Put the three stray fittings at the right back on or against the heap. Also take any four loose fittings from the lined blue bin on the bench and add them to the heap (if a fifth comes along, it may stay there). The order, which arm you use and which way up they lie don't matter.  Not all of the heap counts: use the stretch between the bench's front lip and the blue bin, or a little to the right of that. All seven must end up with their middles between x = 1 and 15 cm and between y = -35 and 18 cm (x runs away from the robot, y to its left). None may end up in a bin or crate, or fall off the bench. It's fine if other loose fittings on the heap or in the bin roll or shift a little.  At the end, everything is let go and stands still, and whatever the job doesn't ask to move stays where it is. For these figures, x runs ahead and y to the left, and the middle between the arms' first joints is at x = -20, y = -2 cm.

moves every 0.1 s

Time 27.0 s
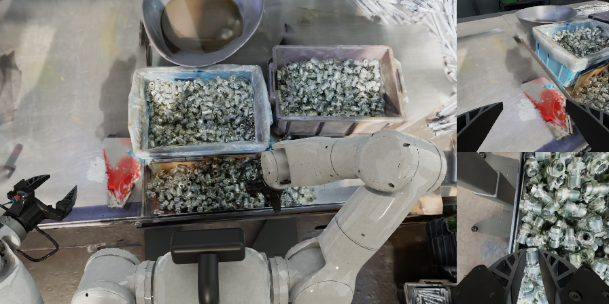C572 R529777305490599490479507598015e572646291 L389736308530558576592502462090e405739201

R500503502
R499503502
R499503502
R500503502
R500503501
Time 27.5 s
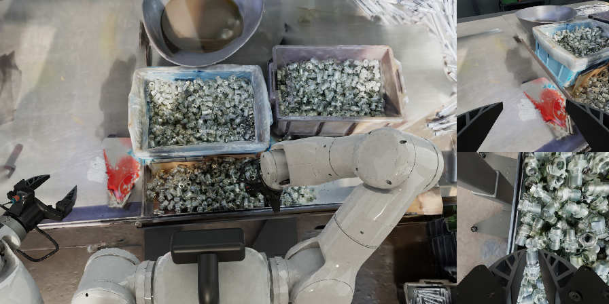C572 R528778305491599491479507598015e572648292 L389736308530558576592502462090e405739201

R499503501
R499503501
R500502502500500500520
R500501502500500500520
R500500501500500500515
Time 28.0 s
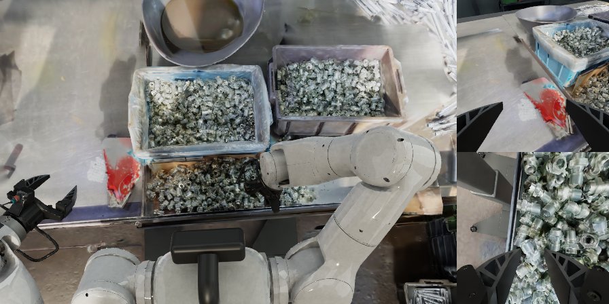C572 R528779305491599491480507598032e571648293 L389736308530558576592502462090e405739201

hold
hold
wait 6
R501497504500501499500e498497498
R504488511500506498500e492488492
R507475521501512496500e485476483
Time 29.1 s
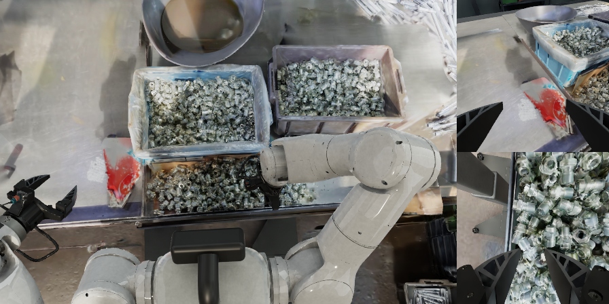C572 R529776307492599490486509599033e569645290 L389736308530558576592502462090e405739201

R509463529503516495500e479468474
R505452535505519497500e475465466
R500445536506521500500e473466461
R495443535507521502500e473470459
R492446531508518503500e475477461
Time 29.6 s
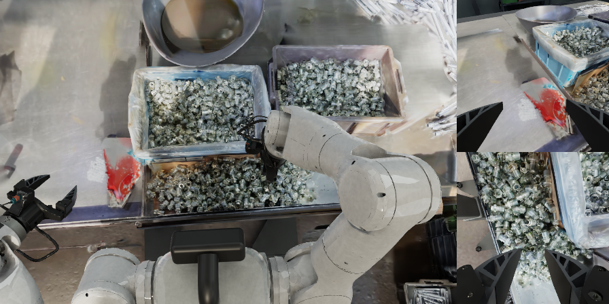C572 R528750323489599500522502598033e557629274 L389736308530558576592502462090e405739201

R492455524507513504500e480484468
R495472515505508503500e488491480
R499489507502504501500e495497492
R501498501
hold
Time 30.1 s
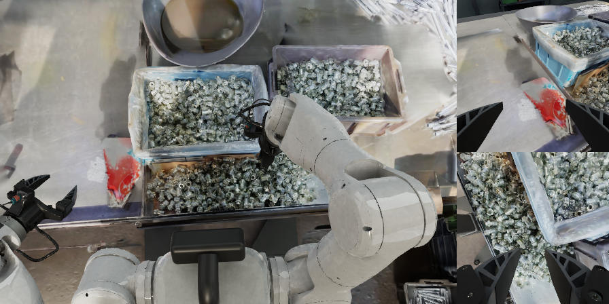C572 R526740328486599507532498595033e552626267 L389736308530558576592502462090e405739201

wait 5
R499500504e499501502
R495501517502503501500e499503510
R489502534504506502500e499508522
R484504548505508503500e498513532
R480506559505511504500e498519539
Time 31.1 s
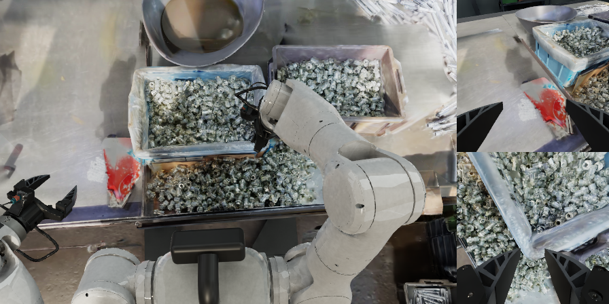C572 R522741344485598514542494590033e551630277 L389736308530558576592502462090e405739201

R479509565505514505500e498525544
R479513567505515506500e498530545
R481518566504516507500e498535545
R485522562503518507500e499539542
R490524555501518506500e499541538
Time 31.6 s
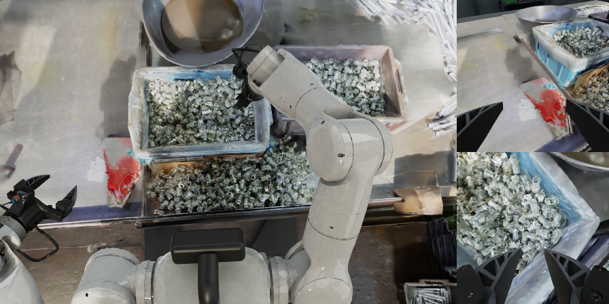C572 R514750377482595526568493573033e550646298 L389736308530558576592502462090e405739201

R494526547500517506500e499541532
R498526539500516505500e499539526
R501524529499514504500e500534520
R502519520498510503500e500526514
R502512512499506502500e500516508
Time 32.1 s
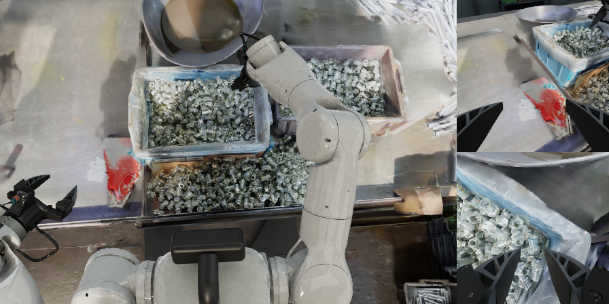C572 R515761393482594528584500555033e550662309 L389736308530558576592502462090e405739201

R501504506e501506503
hold
hold
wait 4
R499505501500500500495
R498510502500500500495
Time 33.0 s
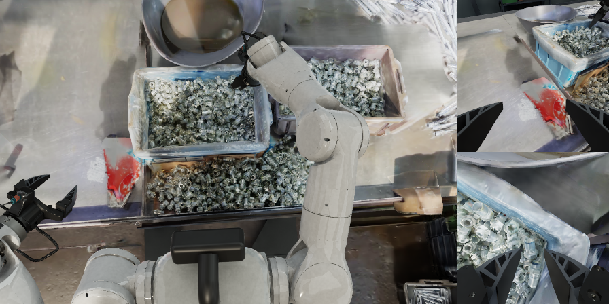C572 R515763394482594529585500553030e550665310 L389736308530558576592502462090e405739201

R497513503
R496512503
R496509502
R497506502
R497504502
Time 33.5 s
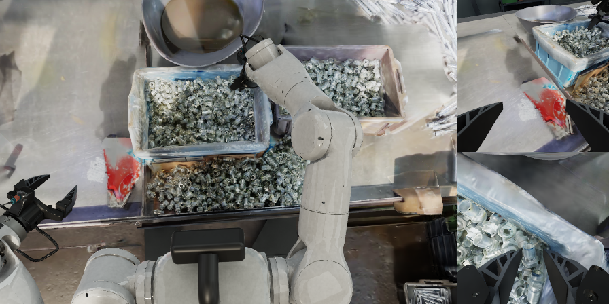C572 R514767395482594529585500553029e548668312 L389736308530558576592502462090e405739201

R498504501
R498502500500499500472
R499501499500499500472
R499501499500500500483
R499501499500500500483
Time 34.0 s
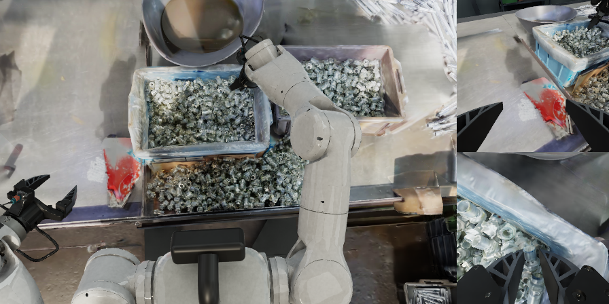C572 R514768396482594529585500553018e548669312 L389736308530558576592502462090e405739201

R499500499500500500483
R499497499
R500494498
R500488498
R500485498
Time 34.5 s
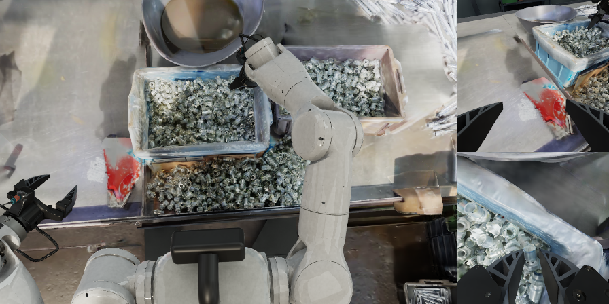C572 R513766395481594529584500554018e548667312 L389736308530558576592502462090e405739201

R501484498
R504483501e497487495
R506483501e497487495
R505485499
R500486497
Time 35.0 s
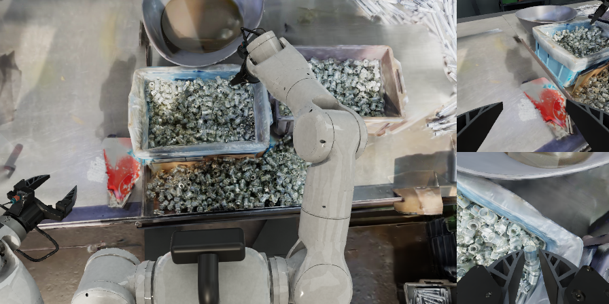C572 R514758394482594529585500553017e548662309 L389736308530558576592502462090e405739201

R500485498
R501491498
R501497499
hold
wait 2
R499499496e500498499
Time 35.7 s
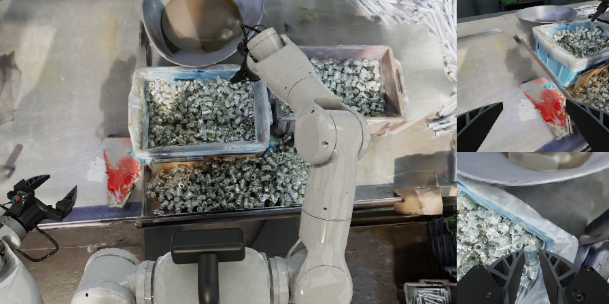C572 R514755394482594529585500553017e549659308 L389736308530558576592502462090e405739201

R499498488498498499490e501493496
R497495478497496499490e503487492
R496494467496495499490e505481488
R496493456495494498490e507476484
R497492447494493497490e508473480
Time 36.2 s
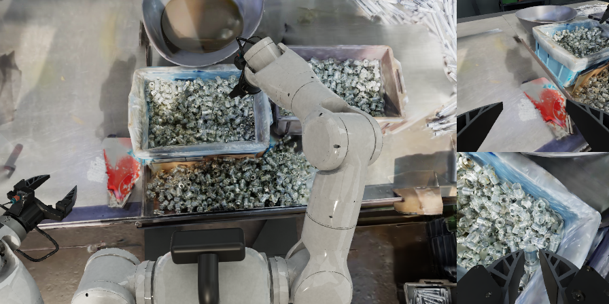C572 R513752378482596521580502560017e551651302 L389736308530558576592502462090e405739201

R497491440493491497490e509472477
R499492436493491496490e509473474
R501493433493491496490e510474472
R503494432494490496490e510476471
R505496435494491496490e509478471
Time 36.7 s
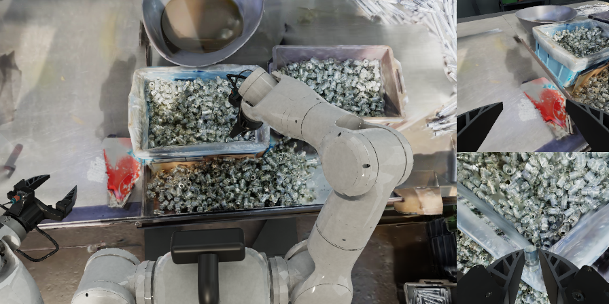C572 R513749344487599506569505572017e555638289 L389736308530558576592502462090e405739201

R507497441495492497490e508482474
R508498451496493497490e507486477
R506499463497495497490e505490483
R504499477498497498490e503494490
R501499491e502497495
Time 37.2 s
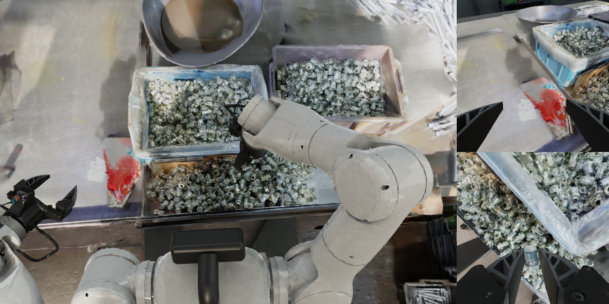C572 R515748325491600500563506578017e557632280 L389736308530558576592502462090e405739201

R500500498
hold
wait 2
R499508496500499499490e494500502
R498528486499496497490e477502509
R500551471498493493490e456506517
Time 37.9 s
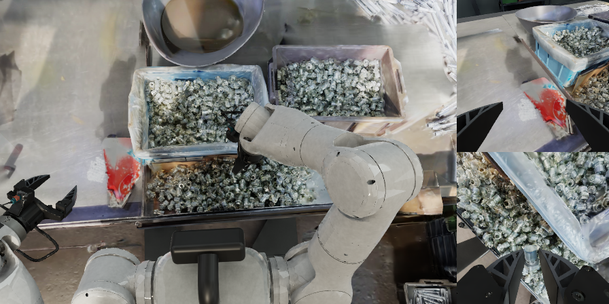C572 R514756322492600500560505580017e551633282 L389736308530558576592502462090e405739201

R506564458497491491490e443511521
R512563453496491491490e441517520
R516551457497493491490e448518515
R514531471498496494490e465514508
R508513486499498497490e485506503
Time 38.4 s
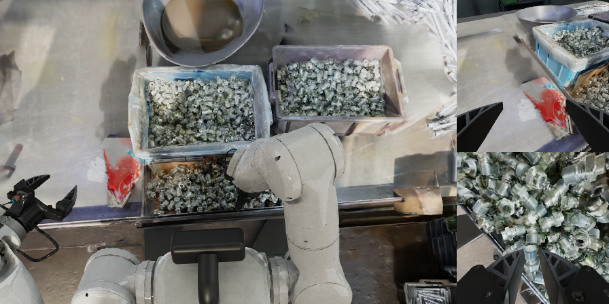C572 R517780304504600496551502586017e529639290 L389736308530558576592502462090e405739201

R504503497
hold
hold
hold
R500500500500500500518
R500500500500500500518
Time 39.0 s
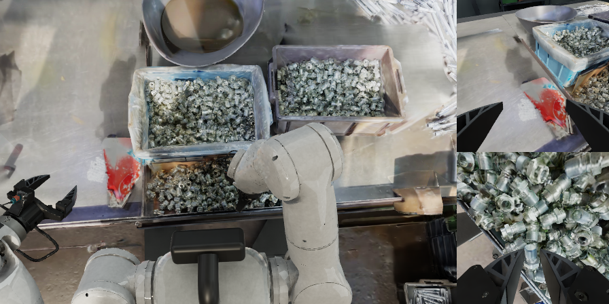C572 R518780304504600496550501586026e528639290 L389736308530558576592502462090e405739201

R500500500500500500514
hold
hold
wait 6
R496493506500498500500e503497497
R488473521500493501500e511487488
